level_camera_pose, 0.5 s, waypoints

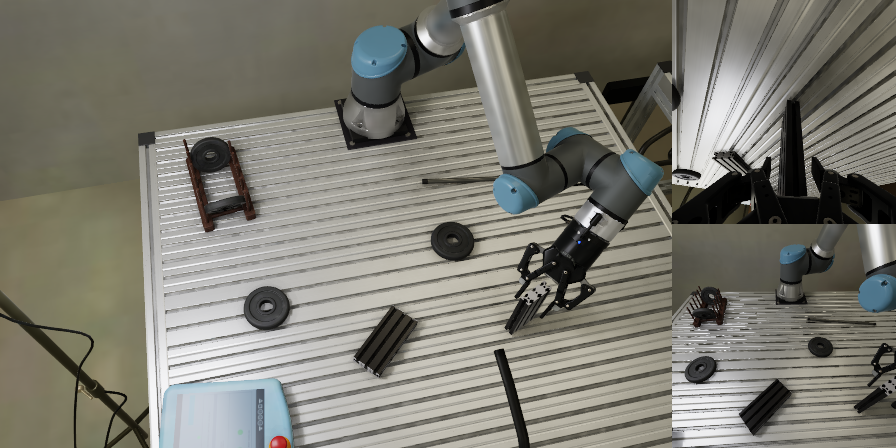R 362 1034 495, -51 71 -49, 69 1 -72, 54. Camera 1126, 0 84 55, 100 0 0
R591758374449571451569501428054

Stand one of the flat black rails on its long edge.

R591758374442571460558501418010
